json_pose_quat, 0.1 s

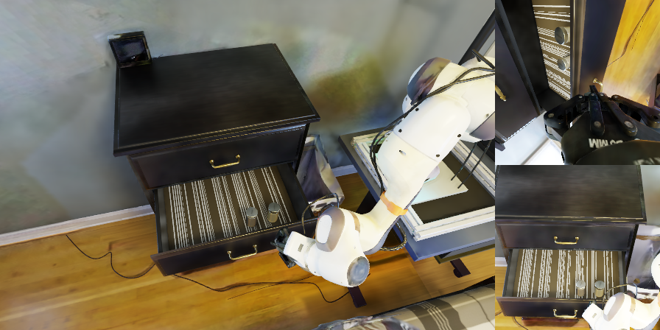R 591 169 -240, 31 -60 -74, -4 77 -64, 0. Camera 785 508 658, -16 -59 -79, -97 24 2
{"arm": {"position": [0.591, 0.169, -0.240], "rotation": [0.141, -0.072, 0.930, -0.333], "gripper": 0.000}}

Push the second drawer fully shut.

{"arm": {"position": [0.601, 0.167, -0.253], "rotation": [0.150, -0.071, 0.911, -0.378]}}
